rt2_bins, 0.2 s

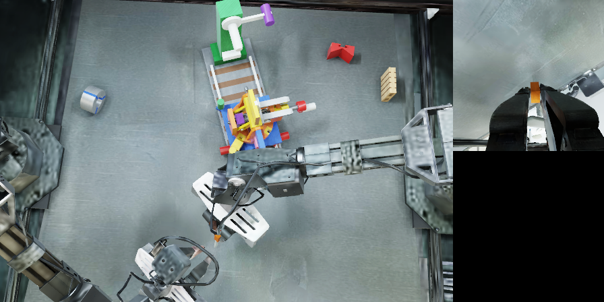R -132 17 88, -37 8 -93, -65 -74 19, 9. L -171 47 75, 56 -61 -56, 64 75 -17, 15. Camera -184 7 948, 25 1 -97, 5 -100 1

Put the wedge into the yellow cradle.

0 129 128 130 128 128 128 255 128 129 129 128 128 128 191
